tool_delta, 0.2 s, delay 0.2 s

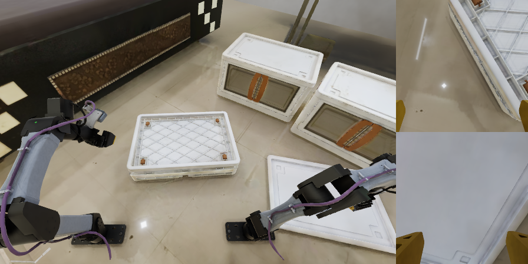R 596 678 224, 9 100 2, 19 0 -98, 67. L -380 583 434, 24 81 54, 92 -1 -39, 93. Camera 831, 2 79 62, 100 -3 0

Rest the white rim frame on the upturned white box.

R470564534500472521501 L500500500500500500499
